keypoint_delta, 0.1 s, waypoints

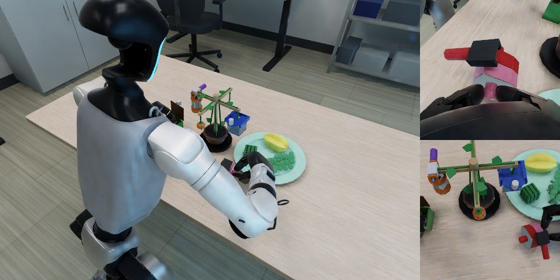R 81 643 538, -75 62 22, 23 -8 97, 12, tips -32 76 131, -33 95 124, -59 42 53. L -138 640 789, 85 53 5, -15 14 98, 13, tips 24 74 117, 24 95 119, 54 44 49. Camera 694, 0 68 73, 100 0 0

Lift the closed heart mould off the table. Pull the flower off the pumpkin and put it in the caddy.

R513497494504498521500499497i500500500 L498499501500500490496504516i500500500
